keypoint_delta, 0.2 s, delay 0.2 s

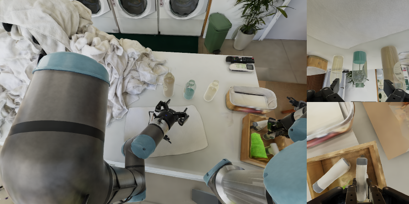R 509 693 193, 0 100 0, 83 0 -56, 21. L 75 631 325, 49 45 75, -84 0 55, 87. Camera 767, -6 87 48, 100 7 0

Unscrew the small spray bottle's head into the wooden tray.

R500502500513499491484499510 L501500500496500503503500498
